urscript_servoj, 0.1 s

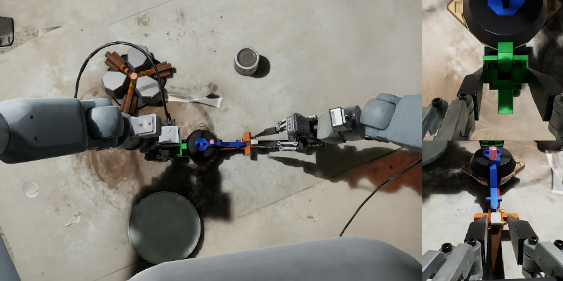R joints -17 50 -88 54 50 41 -29, 339 -130 54, 7 83 -55, 100 -9 -1, 22. L joints -6 -64 109 -74 -50 1 15, 355 75 33, -3 -43 -90, -100 9 0, 42. Camera 117 19 1204, 20 -3 -98, -14 -99 0
servoj([-0.3002, 0.8723, -1.5389, 0.9493, 0.8800, 0.7181, -0.5013]) # right
rq_move(199) # right
servoj([-0.1015, -1.1114, 1.8977, -1.2916, -0.8776, 0.0212, 0.2533]) # left
rq_move(149) # left

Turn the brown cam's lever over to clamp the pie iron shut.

servoj([-0.3240, 0.8836, -1.5367, 0.8900, 0.8994, 0.7522, -0.5296]) # right
rq_move(197) # right
rq_move(255) # left
